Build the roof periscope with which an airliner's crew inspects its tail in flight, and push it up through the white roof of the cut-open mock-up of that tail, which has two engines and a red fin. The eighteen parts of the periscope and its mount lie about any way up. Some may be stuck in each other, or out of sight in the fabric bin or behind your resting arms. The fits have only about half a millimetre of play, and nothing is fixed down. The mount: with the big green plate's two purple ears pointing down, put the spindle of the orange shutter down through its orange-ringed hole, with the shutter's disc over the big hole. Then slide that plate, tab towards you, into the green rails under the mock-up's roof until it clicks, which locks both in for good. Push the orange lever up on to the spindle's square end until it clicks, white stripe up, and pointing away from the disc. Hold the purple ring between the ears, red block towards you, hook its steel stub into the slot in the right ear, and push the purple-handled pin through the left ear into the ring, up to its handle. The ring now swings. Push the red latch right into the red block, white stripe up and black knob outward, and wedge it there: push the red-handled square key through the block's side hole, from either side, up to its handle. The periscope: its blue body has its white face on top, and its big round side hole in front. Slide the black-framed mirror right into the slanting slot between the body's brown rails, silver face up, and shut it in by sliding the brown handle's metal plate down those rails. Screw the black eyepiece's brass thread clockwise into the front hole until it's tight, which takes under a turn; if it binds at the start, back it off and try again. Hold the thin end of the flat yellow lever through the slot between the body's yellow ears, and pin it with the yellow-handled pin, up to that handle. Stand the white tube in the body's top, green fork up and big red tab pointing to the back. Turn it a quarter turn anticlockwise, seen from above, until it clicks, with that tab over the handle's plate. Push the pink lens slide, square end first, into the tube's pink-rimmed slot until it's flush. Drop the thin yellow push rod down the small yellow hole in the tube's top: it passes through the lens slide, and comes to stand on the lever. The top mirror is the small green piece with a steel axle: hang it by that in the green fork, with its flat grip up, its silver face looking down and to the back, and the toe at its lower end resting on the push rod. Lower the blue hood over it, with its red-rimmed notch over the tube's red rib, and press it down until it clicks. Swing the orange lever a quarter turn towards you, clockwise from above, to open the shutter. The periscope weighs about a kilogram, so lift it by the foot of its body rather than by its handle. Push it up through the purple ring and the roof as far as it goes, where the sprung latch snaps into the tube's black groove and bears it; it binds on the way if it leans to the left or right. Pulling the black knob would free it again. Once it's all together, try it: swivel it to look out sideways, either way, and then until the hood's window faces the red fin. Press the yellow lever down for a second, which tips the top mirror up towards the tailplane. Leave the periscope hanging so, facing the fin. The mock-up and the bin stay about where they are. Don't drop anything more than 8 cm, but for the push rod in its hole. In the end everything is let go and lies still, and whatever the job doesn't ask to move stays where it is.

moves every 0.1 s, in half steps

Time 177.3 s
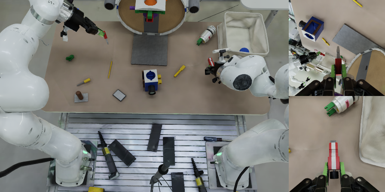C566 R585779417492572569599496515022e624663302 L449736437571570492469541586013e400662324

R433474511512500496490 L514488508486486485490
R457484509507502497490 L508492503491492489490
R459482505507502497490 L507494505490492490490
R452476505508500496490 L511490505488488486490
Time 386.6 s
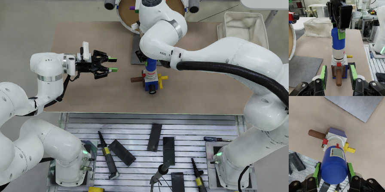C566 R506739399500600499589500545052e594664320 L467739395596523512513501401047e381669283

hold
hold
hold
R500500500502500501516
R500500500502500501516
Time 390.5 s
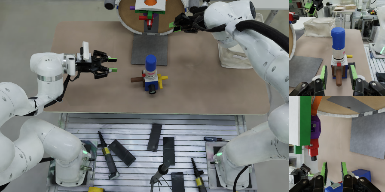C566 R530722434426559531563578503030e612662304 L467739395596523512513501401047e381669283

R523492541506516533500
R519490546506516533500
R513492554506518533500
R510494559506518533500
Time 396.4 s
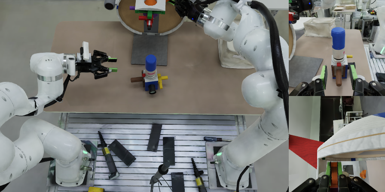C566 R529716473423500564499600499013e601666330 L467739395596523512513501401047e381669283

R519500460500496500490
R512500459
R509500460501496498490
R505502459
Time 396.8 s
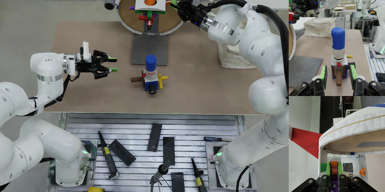C566 R531716465422500562499600499013e604664324 L467739395596523512513501401047e381669283

R500502458500496500490
R495502459
R491500461500496500490
R485500462
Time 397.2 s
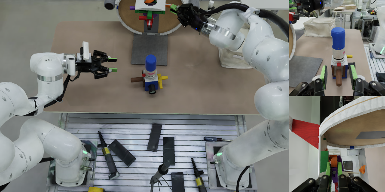C566 R530716459421500561499600499013e606663320 L467739395596523512513501401047e381669283

R482502467
R485502477
R486502482500498500490
R484502484
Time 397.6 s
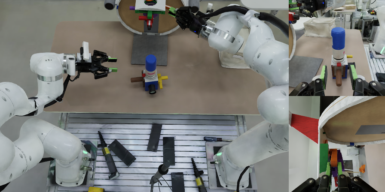C566 R528716454420500560499600499013e607663317 L467739395596523512513501401047e381669283

R481500482
R483500483500496500490
R483500486
R480500486
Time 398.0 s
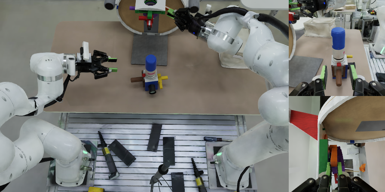C566 R527716453420500560499600499013e608662316 L467739395596523512513501401047e381669283

R479500485
R482500487
R486500492
R491500496
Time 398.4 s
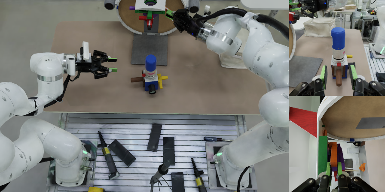C566 R525716451420500559499600499013e608662315 L467739395596523512513501401047e381669283

R491500496
R491500496
R491500496
R491500496
R492500497
R492500497
R487500494
R485500490
R483500486
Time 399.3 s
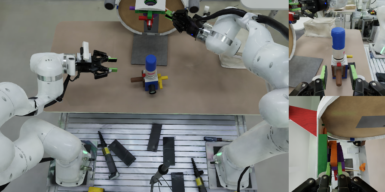C566 R524716450420500559499600499013e608662315 L467739395596523512513501401047e381669283

R483500486
R488500489
R495500494
R496500495
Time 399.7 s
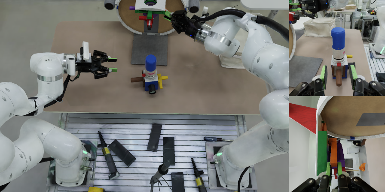C566 R523716449420500559499600499013e608662315 L467739395596523512513501401047e381669283

R496500495
R496500495
R496500495
R496500495
R496500495
R496500495501498498514
R496500495501498498511
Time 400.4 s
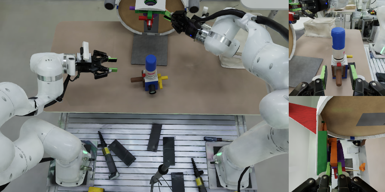C566 R523717449419500559500600500016e608662315 L467739395596523512513501401047e381669283

R495500497500498500511
R499494502
R499492502
R499492502
R499492502
R499492502
R499492502
R499492502
R499492502
R499492502
R499492502
R499492502
R499492502
R499492502
R499492502
R499492502
R499492502
R518492488
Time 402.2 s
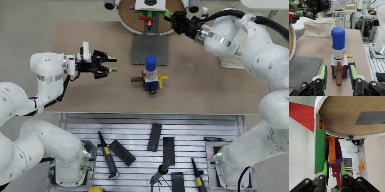C566 R523717448419500559500600499023e608662314 L467739395596523512513501401047e381669283

R536492474
R542508451506494492540
R537540441508490481540
R517554441513484475540
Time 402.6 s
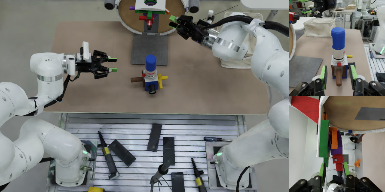C566 R528717440416501555504600504035e613662307 L467739395596523512513501401047e381669283

R510552441515480472540
R509554443518480471540
R512552445519480474534
R516554450519480477525
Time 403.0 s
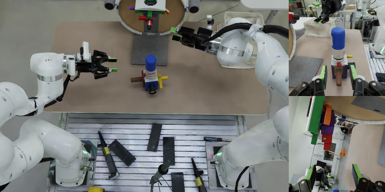C566 R528726427410511541522595523075e615662303 L467739395596523512513501401047e381669283

R516552453522478476516
R519550457522478479507
R520550458522478479500
R521550461524478480500
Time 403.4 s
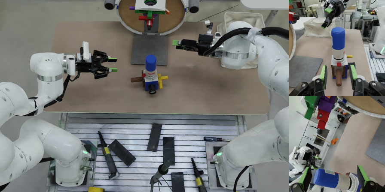C566 R530734418406519528530585544087e616662302 L467739395596523512513501401047e381669283

R521548463524478483500
R520552468523478485500
R520554472523478482500
R514560483523476482500
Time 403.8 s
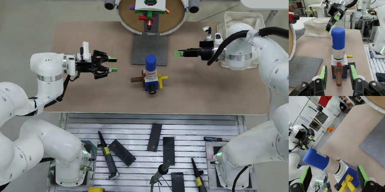C566 R533742412405525516529571564087e616662304 L467739395596523512513501401047e381669283

R510562493521474481500
R513574495519478487500
R517580493519482491500
R519574487516486494500
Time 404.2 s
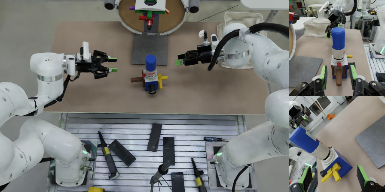C566 R534753410405531506524560577087e612662312 L467739395596523512513501401047e381669283

R523570482515488496500 Le511498498
R526568474514488498500 Le511498498
R530574468514488500500
R522552479509492501500
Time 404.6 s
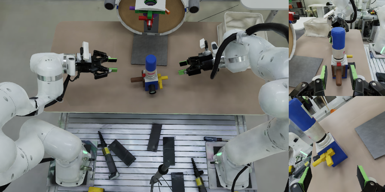C566 R539766405405531500516550585087e609663320 L467739395596523512513500401047e383669283

R508554481513492502500 L509526501499500512500
R500562476520490502500 L513554502497500522500
R501570474520492502500 L516556502497500522500
R484558484522492503500 L515556503497500522500
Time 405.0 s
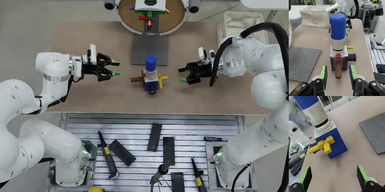C566 R538776401404529497508537592087e606665328 L469748395593536512512501401047e385667286

R465542490528492505500 L515562503496498527500
R468536490519494504500 L514552500497500522500
R466534496519496504500 L512546504498500520500
R463522503524496505500 L509546504498500520500
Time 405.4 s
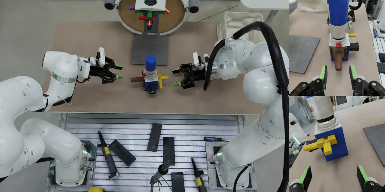C566 R530781400403525496502521598087e602667333 L472759396586550511513501401047e389665291

R456526500521496505500 L513554502497500522500
R475526497510498500500 L509526504497500510500
R489518502509500501500 L505520503499498509500
R487512501512500501500 L506522499497498510500
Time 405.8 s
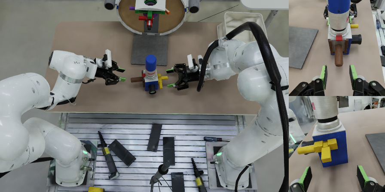C566 R523783400403522496499510599087e598668336 L474766396580558511513501401047e392663295

R481518496510498500500 L507528497498500513500
R484520498508498499500 L504522501499500509500
R490516500506500499500 L502516504498500506500
R493518500504502501500 L504516501498500506500
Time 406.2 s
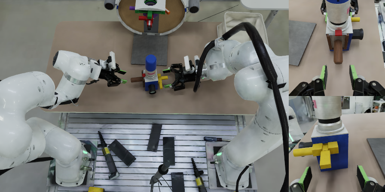C566 R519784400402521496497504600087e596669338 L474770396577563510513500401047e394663297

R492518497506500499500 L506514502500500507500
R491518499506500499500 L504516501500500507500
R496516499506500499500 L503514500
R501516498 L502508501
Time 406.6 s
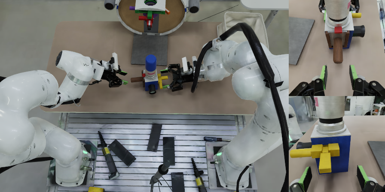C566 R517785400402520496496500600087e595670339 L475773396574566510512501401047e396662299

R506514499
R506510499
R507512497
R504510498
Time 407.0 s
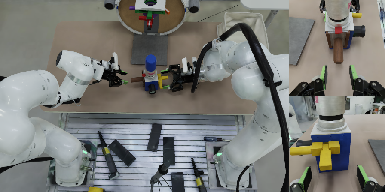C566 R517786400402521496496500600087e595670340 L475773396575566510512501401047e396662300

R503504500
hold
hold
R482504497500494500500 L510512503
R469508495500488500500 L520520502499498502500
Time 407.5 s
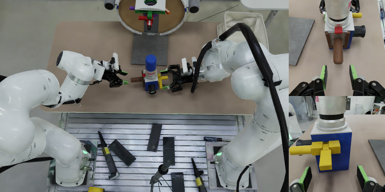C566 R516786400402521495494500600087e594671340 L476774396574566510513500401047e397662301

R463512496500486500500 L527524504
R483508500498494499500 L515508503
R490502497500496500500 L508504503
R486500495 L509506501
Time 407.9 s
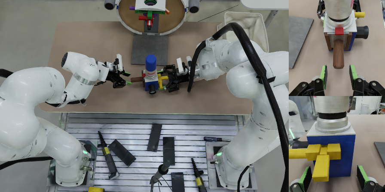C566 R511787399403521490489500599087e592673343 L479777397574567510513500401047e399661305

R482504494500496500500 L512510501
R484506498 L510510503
R487506501 L510506503
R486504500 L512508501
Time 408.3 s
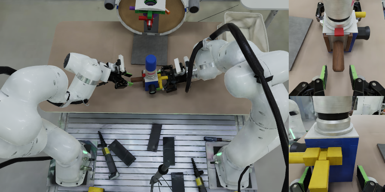C566 R509788399403521488488500599087e590673344 L481779397574567510513500401047e401661307

R484504498 L513510502
R488504499 L506506502
R496502499
hold
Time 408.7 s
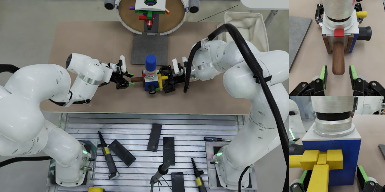C566 R507789399403521488488500599087e590674344 L483780397574567510513500401047e402661309

hold
hold
hold
hold
R500500500500498500460 L500500500500500500460
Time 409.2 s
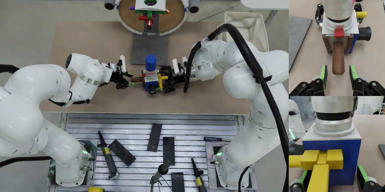C566 R507789399403521488488500599086e590674344 L483780397574567510513500401045e402661309

R500500500500498500460 L500500500500500500460
R500500500500498500460 L500500500500500500460
R500500500500500500460 L500500500500500500468
R500500500500500500460 L500500500500500500476
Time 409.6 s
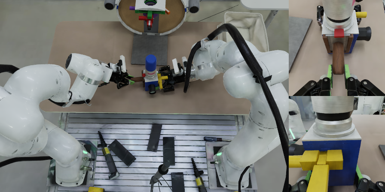C566 R507788399403521488488500599073e590674344 L483780397574567510513500401024e402661309

R500500500500500500460 L500500500500500500477
R500500500500500500460 L500500500500500500477
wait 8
R500484500 L500484500
R499468502 L500470503
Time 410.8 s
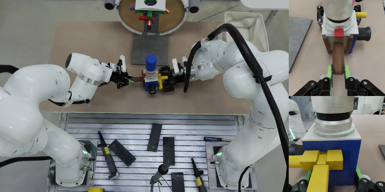C566 R507788399403521488488500599073e590674344 L483778397574567510513500401024e402661309

R499462522500504500490 L499466526500504500490
R497466542502508501490 L497472549501508498490
R496482561500512500490 L496488571498512499490
R495492565499512502490 L495496575498512499490
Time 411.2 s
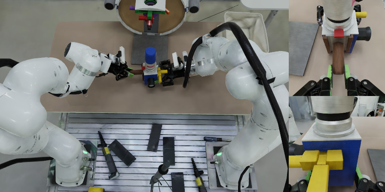C566 R506783407403522493493500600073e591673343 L482774407574567506508500400024e403661313

R498494545500508503490 L497498552500508500490
R496492544502508501490 L497496552500508500490
R496490551502510501490 L497494559500510500490
R495488548500510500490 L497494557498508499490
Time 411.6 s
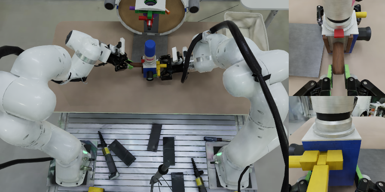C566 R506783417402522500500500600073e589675345 L481774418574567501501500400024e407662323

R495494548499508502490 L497498557498508499490
R496492551500508503490 L498496558500508500490
R496488547500508503490 L499494553501508498490
R500492549502506501490 L501498554
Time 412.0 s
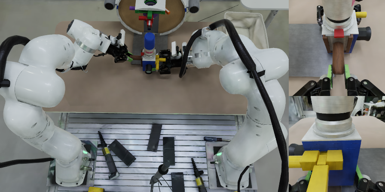C566 R505783425402521504505500600073e588677349 L481774428574567497496500400024e411665334

R498490550502506501490 L501496554500504497490
R498488568 L501494572
R501492567 L501496572498504499490
R503492561 L505496562
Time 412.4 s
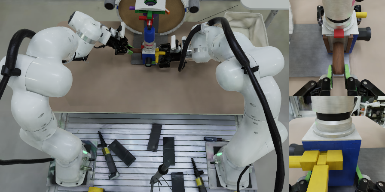C566 R505783437403521507507500600073e587681354 L481774440574567496494500400024e414668343

R503490561 L505494562
R502490538 L502496538
R501492533 L500496534
R501490530 L502494531
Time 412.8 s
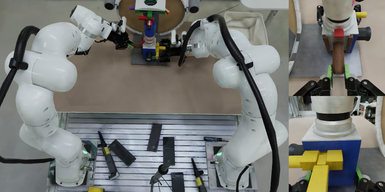C566 R506783445403521507507500600073e586685358 L482774448574567496494500400024e416672348

R503488541 L504494542
R501492526 L502498528
R499490519 L499496519
R497488518 L499492519
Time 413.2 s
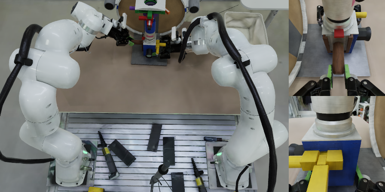C566 R506784450403521507507500600073e586687360 L482775453574567496494500400024e417674352

R499488522 L501494523
R502492518 L503498520
R501490516 L503496517
R500488517 L500494517
